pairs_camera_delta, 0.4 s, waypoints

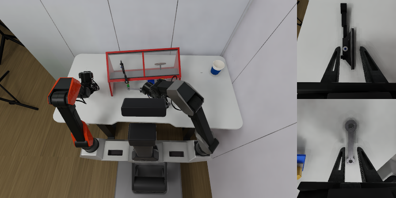R 89 44 965, 23 35 91, 49 76 -42, 23. L -406 -90 1043, -37 -28 89, 93 -9 36, 37. Camera 892, -2 -48 -87

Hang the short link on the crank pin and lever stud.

R: position x=+4 y=+4 z=+12 rotation rx=-0.1 ry=+0.4 rz=-0.2 grip=+1 | L: position x=+0 y=+0 z=+0 rotation rx=+0.2 ry=+0.1 rz=-0.2 grip=+1
